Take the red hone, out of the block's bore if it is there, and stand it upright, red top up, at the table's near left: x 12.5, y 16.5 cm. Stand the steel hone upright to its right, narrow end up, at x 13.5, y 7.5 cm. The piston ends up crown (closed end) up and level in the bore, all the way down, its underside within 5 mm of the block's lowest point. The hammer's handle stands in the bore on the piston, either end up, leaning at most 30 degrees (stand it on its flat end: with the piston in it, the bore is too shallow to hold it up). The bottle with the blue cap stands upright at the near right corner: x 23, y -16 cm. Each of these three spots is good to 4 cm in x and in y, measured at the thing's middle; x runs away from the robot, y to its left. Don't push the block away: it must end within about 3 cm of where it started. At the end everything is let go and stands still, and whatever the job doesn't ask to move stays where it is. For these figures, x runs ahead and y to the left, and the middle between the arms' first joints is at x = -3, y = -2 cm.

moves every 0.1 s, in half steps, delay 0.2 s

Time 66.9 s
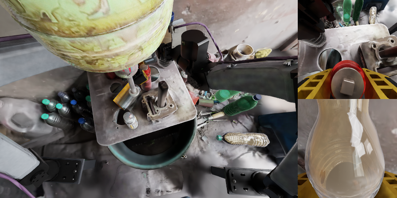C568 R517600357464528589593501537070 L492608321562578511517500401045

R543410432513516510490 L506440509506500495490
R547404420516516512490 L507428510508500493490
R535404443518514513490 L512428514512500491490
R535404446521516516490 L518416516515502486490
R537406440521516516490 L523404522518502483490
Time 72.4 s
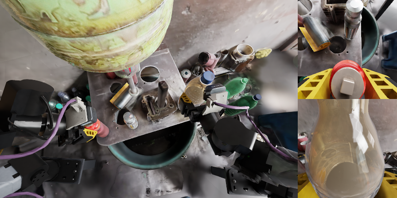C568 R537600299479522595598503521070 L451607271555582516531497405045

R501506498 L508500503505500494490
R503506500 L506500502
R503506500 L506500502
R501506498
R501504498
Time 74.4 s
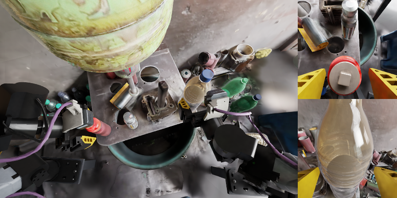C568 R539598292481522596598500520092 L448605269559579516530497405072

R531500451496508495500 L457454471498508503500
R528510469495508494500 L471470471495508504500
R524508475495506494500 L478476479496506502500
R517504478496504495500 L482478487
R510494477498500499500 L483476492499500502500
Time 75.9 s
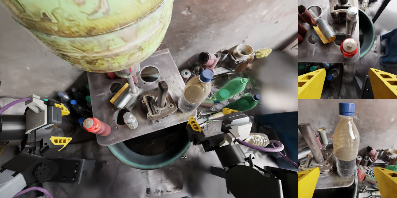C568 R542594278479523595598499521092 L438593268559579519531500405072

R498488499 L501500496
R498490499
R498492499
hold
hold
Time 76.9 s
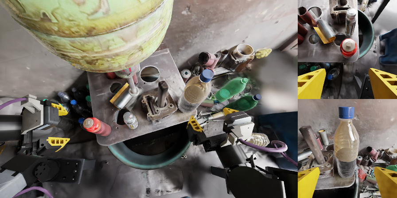C568 R542593278479522595598501521092 L438593267559579519531499405072

hold
hold
hold
hold
hold
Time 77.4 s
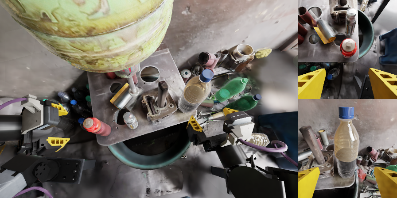C568 R542593278479522595598501521092 L438593267559579519531499405072

hold
hold
hold
hold
hold
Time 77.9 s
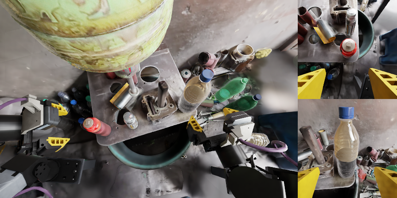C568 R542593278479522595598501521092 L438593267559579519531499405072

done
